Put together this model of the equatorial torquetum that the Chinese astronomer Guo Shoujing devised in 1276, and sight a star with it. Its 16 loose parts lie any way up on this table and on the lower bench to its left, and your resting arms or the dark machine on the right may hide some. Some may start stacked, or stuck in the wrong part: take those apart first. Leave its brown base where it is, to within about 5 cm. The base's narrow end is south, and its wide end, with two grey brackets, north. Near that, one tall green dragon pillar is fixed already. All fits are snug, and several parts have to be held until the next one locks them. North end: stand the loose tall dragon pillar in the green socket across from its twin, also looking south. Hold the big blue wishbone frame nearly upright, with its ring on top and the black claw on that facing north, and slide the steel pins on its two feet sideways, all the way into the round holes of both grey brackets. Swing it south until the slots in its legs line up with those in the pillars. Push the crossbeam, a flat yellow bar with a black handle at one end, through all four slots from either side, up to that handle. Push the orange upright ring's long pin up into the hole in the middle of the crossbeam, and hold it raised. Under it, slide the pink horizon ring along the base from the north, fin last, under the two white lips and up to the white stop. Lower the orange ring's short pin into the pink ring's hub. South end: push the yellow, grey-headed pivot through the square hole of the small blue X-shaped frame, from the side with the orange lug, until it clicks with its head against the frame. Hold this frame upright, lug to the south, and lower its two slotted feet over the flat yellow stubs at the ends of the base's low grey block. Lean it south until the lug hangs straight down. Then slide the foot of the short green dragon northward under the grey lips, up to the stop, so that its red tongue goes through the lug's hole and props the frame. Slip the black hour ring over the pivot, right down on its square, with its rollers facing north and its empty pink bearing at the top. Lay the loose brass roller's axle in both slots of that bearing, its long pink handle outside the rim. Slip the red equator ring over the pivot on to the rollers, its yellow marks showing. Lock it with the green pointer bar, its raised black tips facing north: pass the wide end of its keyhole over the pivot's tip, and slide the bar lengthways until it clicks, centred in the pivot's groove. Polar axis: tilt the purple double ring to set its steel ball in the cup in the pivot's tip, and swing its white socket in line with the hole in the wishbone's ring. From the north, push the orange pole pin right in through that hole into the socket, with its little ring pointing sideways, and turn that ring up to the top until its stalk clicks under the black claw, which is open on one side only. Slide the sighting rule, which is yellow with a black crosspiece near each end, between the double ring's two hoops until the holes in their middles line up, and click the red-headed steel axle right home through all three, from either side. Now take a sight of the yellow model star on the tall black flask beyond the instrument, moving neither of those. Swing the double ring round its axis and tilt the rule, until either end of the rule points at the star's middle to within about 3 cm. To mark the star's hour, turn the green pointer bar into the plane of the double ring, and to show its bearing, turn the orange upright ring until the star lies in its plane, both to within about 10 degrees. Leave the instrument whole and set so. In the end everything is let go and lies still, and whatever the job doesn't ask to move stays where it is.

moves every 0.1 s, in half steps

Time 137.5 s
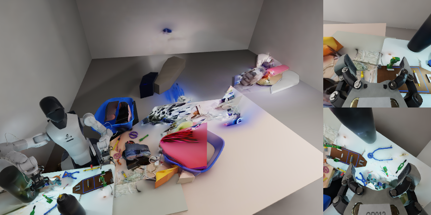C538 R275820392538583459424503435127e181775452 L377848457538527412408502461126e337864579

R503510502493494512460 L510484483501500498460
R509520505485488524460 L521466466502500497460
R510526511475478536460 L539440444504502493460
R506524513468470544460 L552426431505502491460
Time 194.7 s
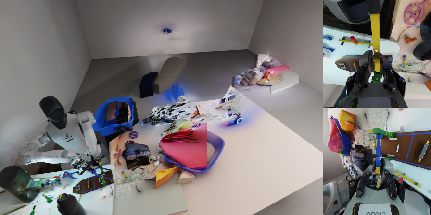C538 R337852456570571492430565471011e221787447 L342871492491597524593500537016e323752529

L507504488
L509502489498500499490
L508502491
L507502493
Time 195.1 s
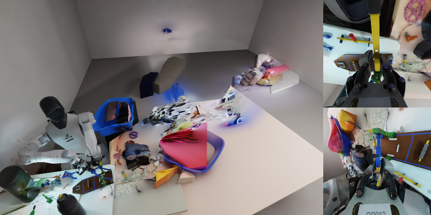C538 R337852456570571492430565471011e221787447 L343872489491597523593500537016e323753528

L505500491
L504500493
L504500493
L504500493
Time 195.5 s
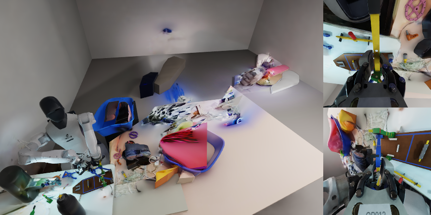C538 R337852456570571492430565471011e221787447 L344872488491597523593499537016e324754527

L503500495
hold
hold
hold
L503502495
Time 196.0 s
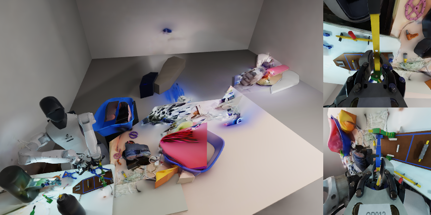C538 R337852456570571492430565471011e221787447 L344872488491597523593499537016e324754527

L506502490499502497490
L507500488
L508500486
L505500491
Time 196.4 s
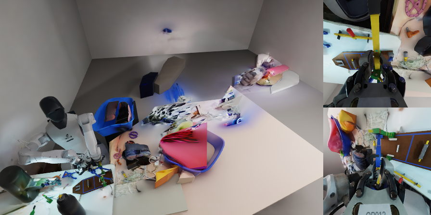C538 R337852456570571492430565471011e221787447 L345872485493597523593499536016e324756526

L504500493
L504498493
L506498490
L505500491
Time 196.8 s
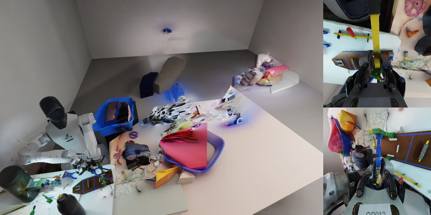C538 R337852456570571492430565471011e221787447 L345872485492597524593499536016e324756525

L504500493
L504500493
L504500493
L504500493
L504500493
L504500493
L504500493
L504500493
L504500493
L504500493
L504500493
L504500493
L502500497
L502500501
L500500504
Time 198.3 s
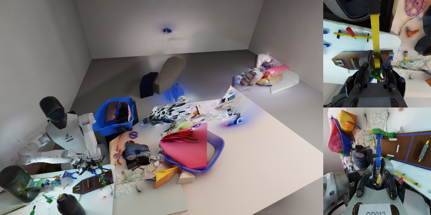C538 R337852456570571492430565471011e221787447 L345872485493597523593499536016e324756525

L498500508
L495500511
L495498511
L496498510
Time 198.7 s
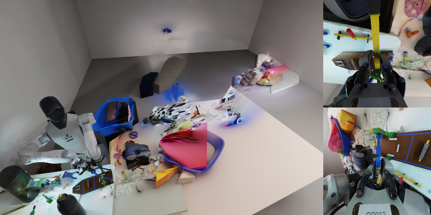C538 R337852456570571492430565471011e221787447 L345872486493597523593498536016e324755526

L499498506
hold
hold
hold
hold
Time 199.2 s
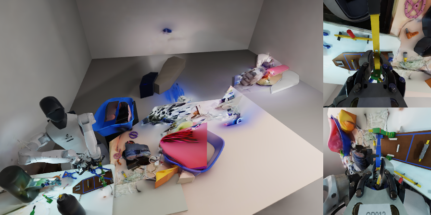C538 R337852456570571492430565471011e221787447 L345872486493597523593498536016e324755526

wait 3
L501500498504500500490
L502500497
L502502492
L502502492
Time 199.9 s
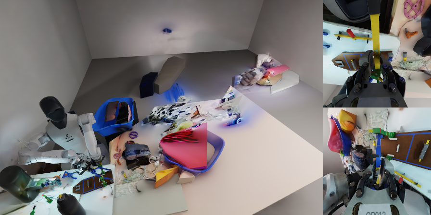C538 R337852456570571492430565471011e221787447 L345872486493597525593498536016e324756526

L502502492
L502502492
L502500492
L504500490
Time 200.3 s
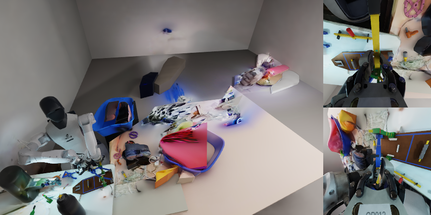C538 R337852456570571492430565471011e221787447 L345872485492596525593498536016e324757525

L505500489
L504500490
L504500493
L503500495
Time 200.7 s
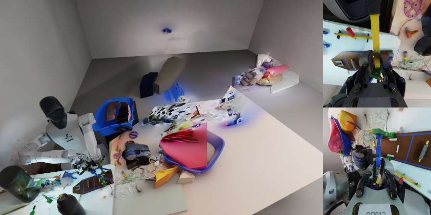C538 R337852456570571492430565471011e221787447 L346872484492596526593498536016e324757525

L503500495
L503502495
L503502495
L503500495
L503500495
L503500495
L503502495
L503502495
L503500495
L503500495
L501500498
L499500502
L497502505
L496500510
L495500511
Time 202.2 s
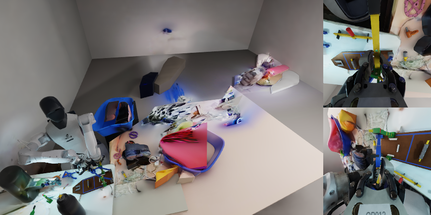C538 R337852456570571492430565471011e221787447 L345872485493597524593498536016e324756525

L494500513
L495500511
L496500507
L498500503
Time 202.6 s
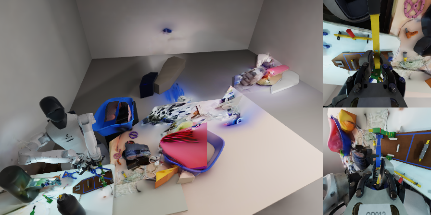C538 R337852456570571492430565471011e221787447 L345872486493597525593498536016e324756526

L498500503
L498500503
L498500503
L498500503
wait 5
L499500502
L500500500
L500500496
L502500492
L504500490
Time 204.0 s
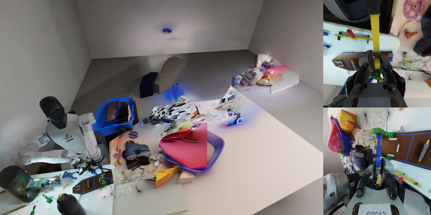C538 R337852456570571492430565471011e221787447 L345872486493597525593498536016e324756525

L504502490
L504502490
L505500489
L505500489
